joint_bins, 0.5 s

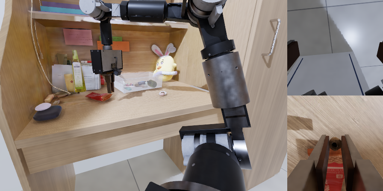R joints 70 85 -70 -67 -11 -95 11, 495 -470 59, 0 0 -100, -9 100 0, 11. L joints -5 101 -61 -111 -132 142 -12, 328 266 -100, 0 6 -100, -71 70 4, 74. Torso joints 68. Base. Head -62 17. Camera 92 -40 215, 46 -83 -31, -87 -49 -1

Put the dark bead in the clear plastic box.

126 134 123 150 134 110 147 16 128 128 128 128 128 128 128 255 128 128 128 128 128 128
